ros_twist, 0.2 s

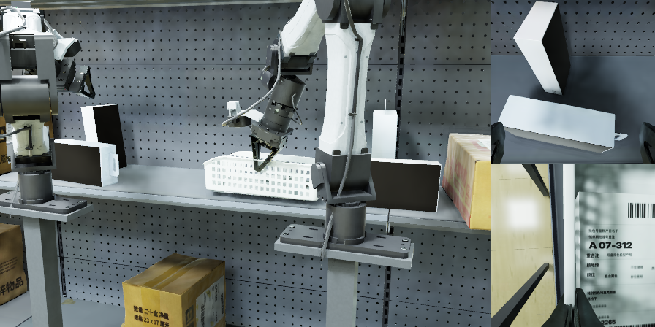R 213 -90 81, 1 37 -93, 100 2 2, 3. L 185 357 222, 83 3 -56, 5 -100 1, 98. Camera -785 -437 305, 92 35 -21, 35 -94 0

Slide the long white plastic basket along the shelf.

right_twist: {linear: {x: -0.048, y: 0.211, z: -0.003}, angular: {x: -0.02, y: 0.03, z: 0.10}}
right_gripper: {position: 0.000}
left_twist: {linear: {x: 0.000, y: 0.000, z: 0.000}, angular: {x: 0.00, y: 0.00, z: 0.00}}
left_gripper: {position: 0.098}
